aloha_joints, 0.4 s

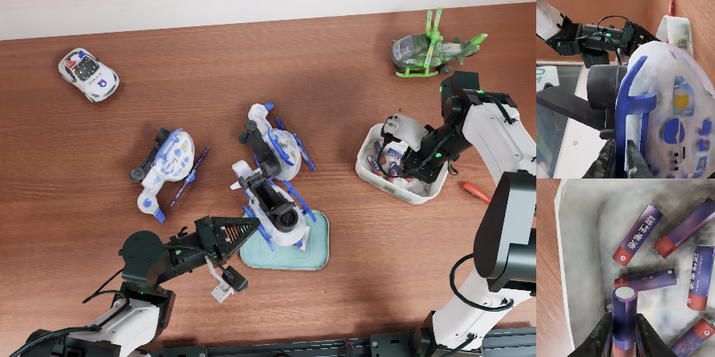R joints -11 112 77 -59 -17 -62, 341 -257 63, -2 29 -96, 79 -59 -20, 13. L joints -14 78 5 67 55 93, 222 50 169, 35 -94 -6, -4 4 -100, 5. Camera 54 33 900, 32 -2 -95, -6 -100 0
[-0.249, 1.359, 0.091, 1.176, 0.963, 1.629, 0.05, -0.185, 1.952, 1.342, -1.031, -0.304, -1.088, 0.13]

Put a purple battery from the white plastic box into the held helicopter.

[-0.249, 1.359, 0.091, 1.176, 0.963, 1.629, 0.00, 0.026, 1.788, 1.458, -1.154, -0.303, -0.763, 0.09]
